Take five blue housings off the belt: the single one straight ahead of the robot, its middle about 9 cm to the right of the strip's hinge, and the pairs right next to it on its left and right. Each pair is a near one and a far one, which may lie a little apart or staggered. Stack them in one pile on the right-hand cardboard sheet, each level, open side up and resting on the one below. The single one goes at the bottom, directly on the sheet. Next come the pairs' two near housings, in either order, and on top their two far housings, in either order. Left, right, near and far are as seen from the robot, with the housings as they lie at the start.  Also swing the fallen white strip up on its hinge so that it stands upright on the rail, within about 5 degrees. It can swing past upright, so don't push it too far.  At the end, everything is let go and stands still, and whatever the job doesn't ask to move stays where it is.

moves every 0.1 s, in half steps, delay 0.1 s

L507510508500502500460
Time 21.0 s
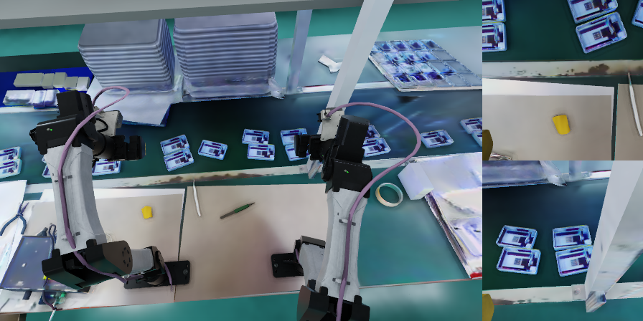C558 R552648361495556583600500506094 L415649350495590544600501509094

L515520518500504500460
L536548542500508500460
L552566566500512500471
L564582587503514501481
L565588601504514500495
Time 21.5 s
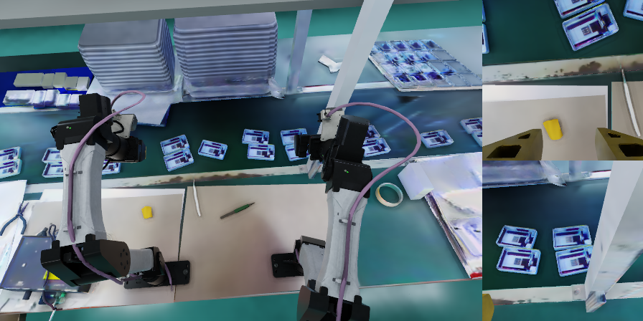C558 R552648361495556583600500506094 L423660356499592540600501499027

L566590607509512501500
L567588611511512500500
L570588614513512499500
L573586615513514499500
L574588613510514498500
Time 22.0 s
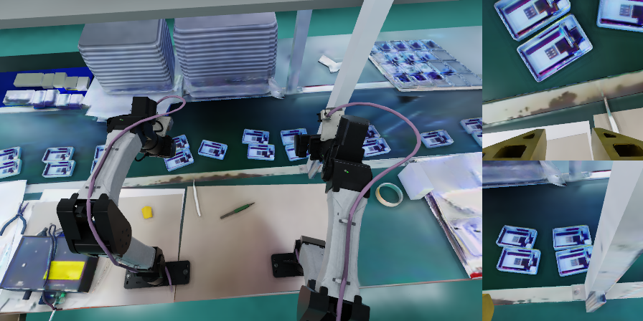C558 R552648361495556583600500506094 L438682374505593537599500486027

L573590611510514498500
L571584605510514498500
L571572605512514497500
L557542590514510497500
L542520574516508496500
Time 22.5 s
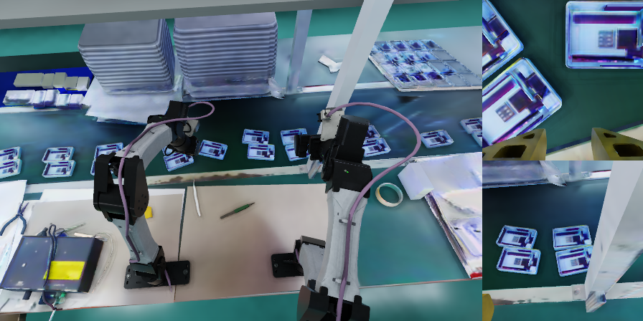C558 R552648361495556583600500506094 L452703390508594534597500476027

L523498547514504497500
L515490533512502497500
L511488523508502499500
L509490518506502500500
L508492516
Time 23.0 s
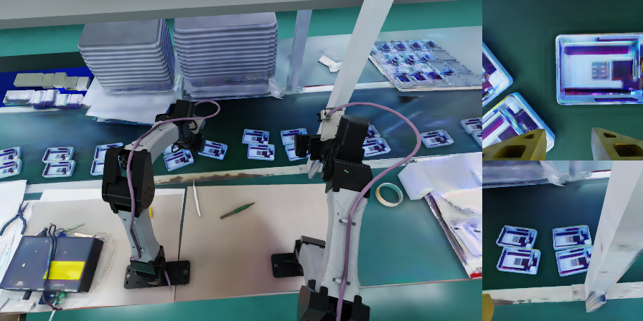C558 R552648361495556583600500506094 L454704394509592538597500475027

L508494514
L507494512
L506496509
L503498503
hold
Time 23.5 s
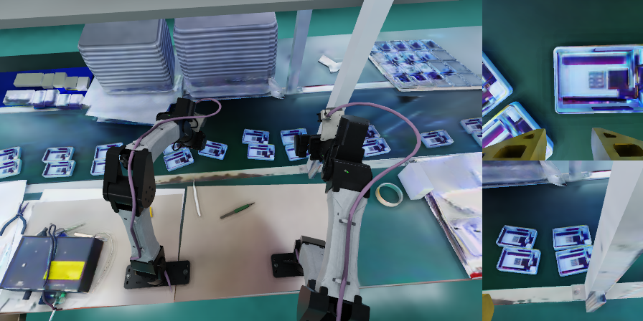C558 R552648361495556583600500506094 L455703396510591540597501474027

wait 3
L498514507
L494526513
L491550527
L489566537
L492568540
L492560540
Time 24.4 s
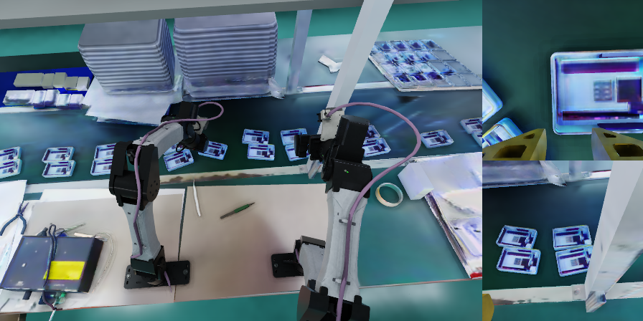C558 R552648361495556583600500506094 L455714400509592537596501473027

L493542537506498498500
L497528536507498497500
L495512526506498498500
L493504516
L493498509
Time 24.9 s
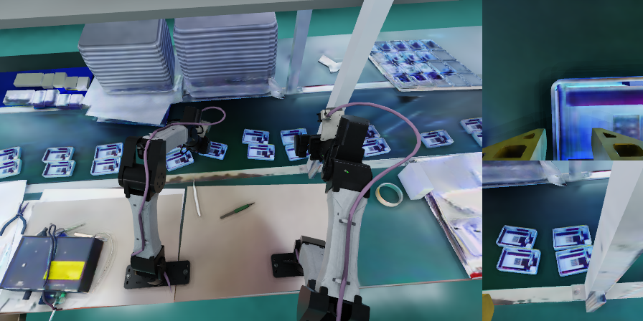C558 R552648361495556583600500506094 L456721404510592538596501473027

L491498506
L491498504
L491500504
L493500503
L494500502
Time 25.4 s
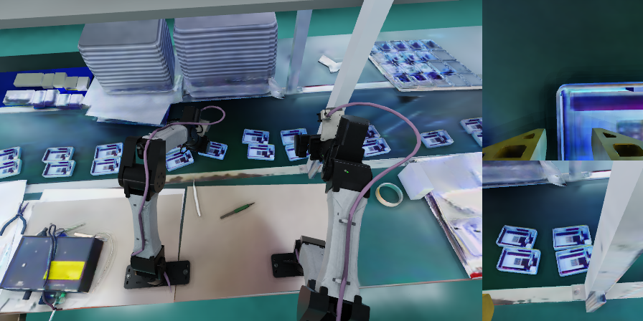C558 R552648361495556583600500506094 L455721405509591539597501474027

hold
hold
hold
hold
R494504500498500501460 L502500499500500500473
R489506500496500500460 L502500499500500500473
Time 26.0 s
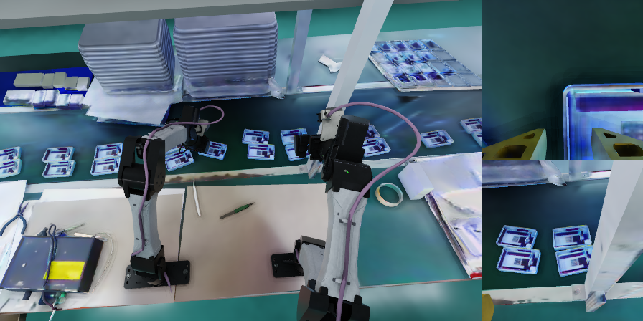C558 R552648361495556583600500505076 L454721405510591539597501474010

R475518501489500500460 L500500500500500500490
R461526500485500500471
R445542502477502501481 L501482497
R439552504470506499494 L502466499
R440562511468510500500 L510430477
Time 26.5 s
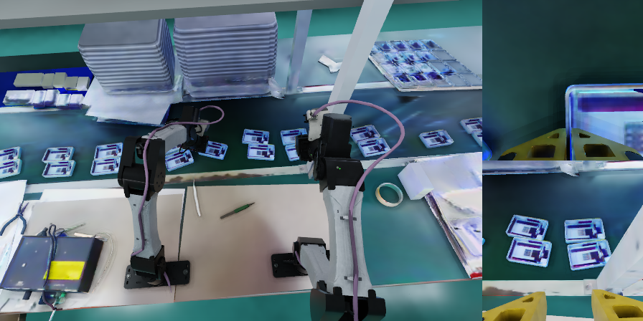C558 R541653363491563577599500513027 L454721405510592539597501474002

R446564515469514497500 L521396455500498500499
R453560523473518498500 L538402406502492499499
R453558529478520498500 L558420368504486500499
R459556538483524500500 L568458338500480500499
R460556546486524501500 L565482342500476500499
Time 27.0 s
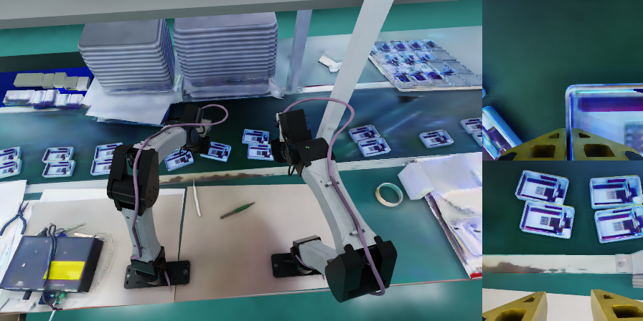C558 R527670367495580559599499510027 L463708387510592538597500475002

R461552554491522504500 L556488353503472501499
R461550560494520502500 L550484358506468500499
R458548564497518503500 L551482362508468499499
R455546565497518503500 L548486359508466499499
R453546566495516504500 L543492357507464502499
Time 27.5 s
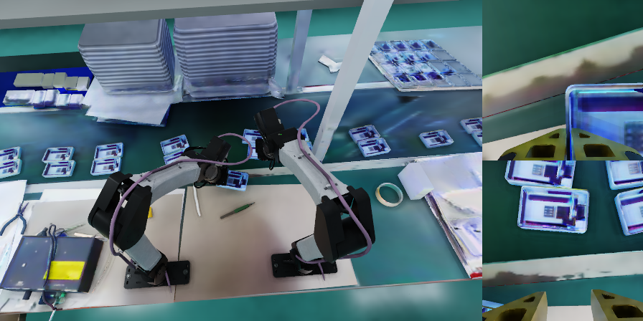C558 R519686376500587549600499502027 L479708356508592539598500482002

R451548566495516504500 L537500352505462502499
R454550563494516502500 L530504353503462503499
R454552559494516502500 L525506355504460505499
R460544550494514500500 L519506362504458505499
R467536543494512500500 L515506369507458506499
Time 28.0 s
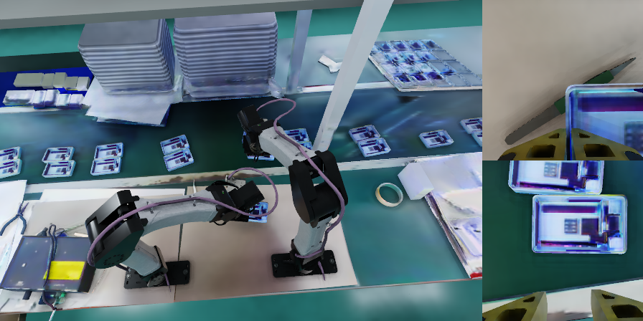C558 R511699386503590543600499496027 L493709328505592538599499490002

R478522532498510501500 L502504407507462506499
R485512523498508501500 L496498439509466505499
R492504512500506500500 L481492479510472505499
R492498507 L474490499511480506499
R494498502 L472492506509488507499
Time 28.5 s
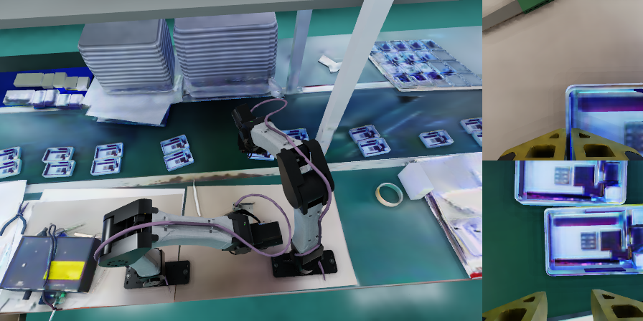C558 R507703391503591541600500492027 L499710310500593538600498505002

R496498501 L474492506510492509499
R497498503 L476492505510494509499
R497498503 L477492507510496509499
L481492505507498508499
L487494505504498505499
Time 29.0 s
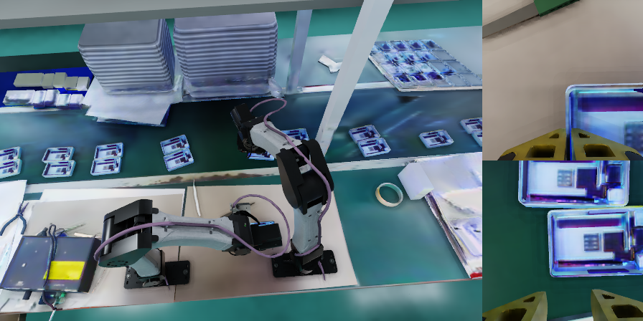C558 R506703392503591542600501491027 L497710311497591541600500508002

R503502497 L492496501
R505502496 L498496501
R503502497
hold
L504498499
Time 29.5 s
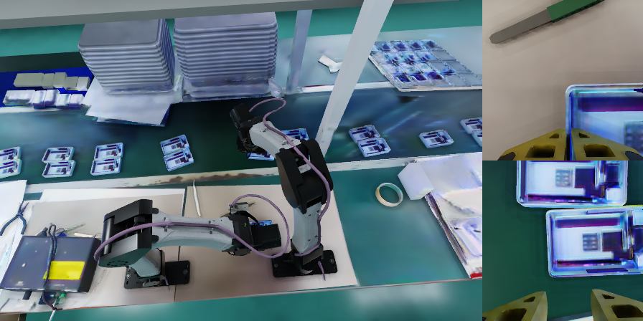C558 R507703392504591541600499491027 L496710311495591542600502508002

L504498499
L504498499
L504498499
L504498499
hold
R494512507 L498504505
R491524514 L493510509
R481546529 L481522523
R473560541 L466538533
R474560544 L463546532
R481554544505500502500 L475544523
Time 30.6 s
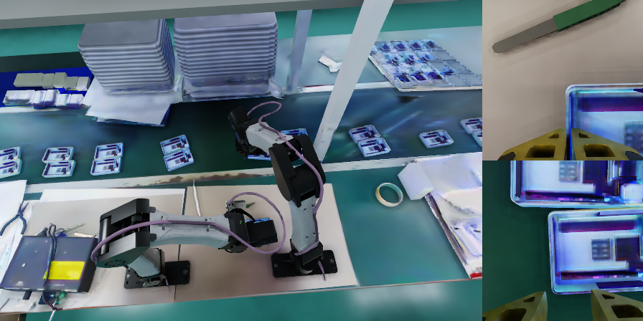C558 R505712394506592538600498491027 L493712314495591542600501510002

R489538539508500503500 L492538512497506499499
R493528537509500505500 L498536507497504499499
R496514529508500503500 L497530503
R497506520506500504500 L496526500
R500498515 L491524499495502504499
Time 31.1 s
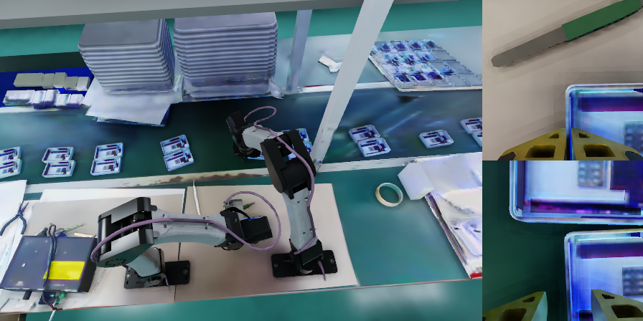C558 R503721398505592539600498491027 L492715317498590543600499508002

R501496513 L487526499494502507499
R501496513 L484526498494502507499
R502496510 L484526498494502507499
R502498510 L488520496496502506499
R502498506 L495512498
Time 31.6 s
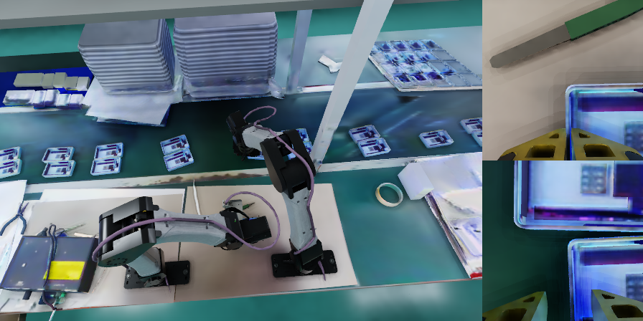C558 R503720400505591540600499490027 L491718317496591541600501508002

L499504498
hold
hold
hold
R497502499500498500473
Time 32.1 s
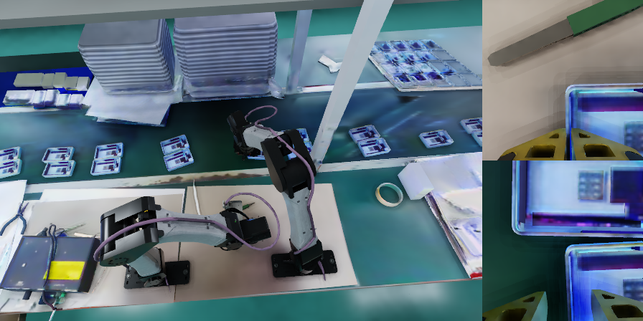C558 R503720400504591540600500491027 L491718317496591541600501507002

R500502500500500500473 L497502499
R500502500500500500491 L498502501500500500533
R499502498 L498502501498500501533
R500488500 L500484500498500501522
R500472500 L502464499
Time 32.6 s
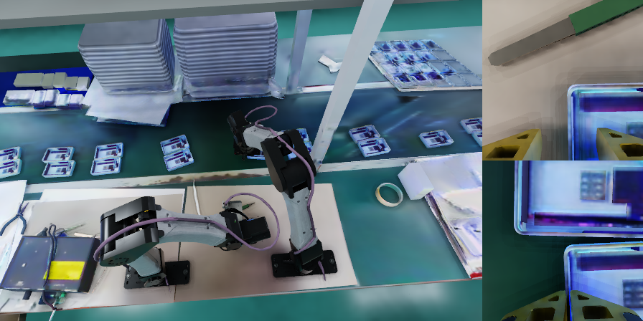C558 R503720400504591541600500491001 L491719317496591541600501507033

R503436486 L482426509500498500500
R505404470 L465390520501494497500
R511400423502496499499 L415404540503490497500
R514402387504494500499 L372440552501488502500
R517432352502492499499 L340478556498488507500
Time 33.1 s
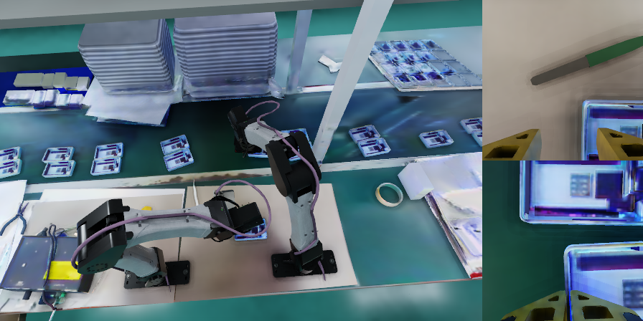C558 R504708393503591541600500492002 L481705324497591542599496515034

R518464338499492496499 L335496556495490510500
R517482341499494496499 L355494569496496506500
R518486343499498496499 L374490584499498503500
R509486348501498497499 L395490605501502502493
R506488350 L413488622503506501493
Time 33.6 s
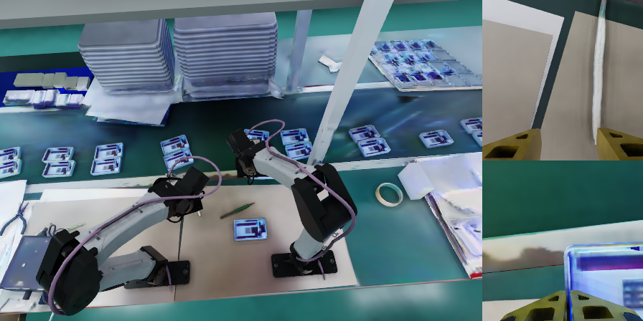C558 R505703364499592540600500501002 L448705336485592537594502533032

R500498347501502497499 L433486647506506498495
R500504347500504496499 L447474671511504496500
R497510351500506496499 L457468680516502496500
R497512355502510495499 L459468675516500496500
R501514366502512495499 L470472636516500496500
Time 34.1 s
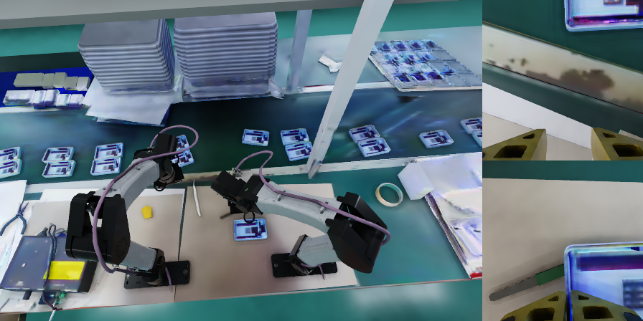C558 R497702330493592539599502513002 L430706366482593532591504540027

R506514377504514494499 L480476602514500497500
R518510415506518493499 L495480558510502498500
R524508446506520493499 L502482538508502499500
R529504482508520493499 L503484525508502499500
R528498500509516494499 L504484520508502499500
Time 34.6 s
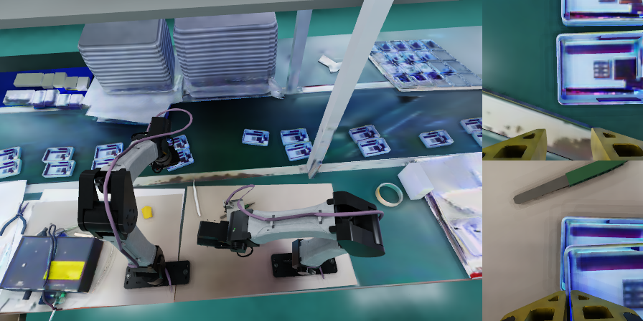C558 R493705311493592538599502513002 L427705376482592534591503541027

R524496506509510494499 L504484520508502499500
R522494506509508494499 L504484522508500499500
R520496507509504494499 L504484520508500499500
R520496507509504494499 L503488518506500498500
R517496506507502495499 L504496509
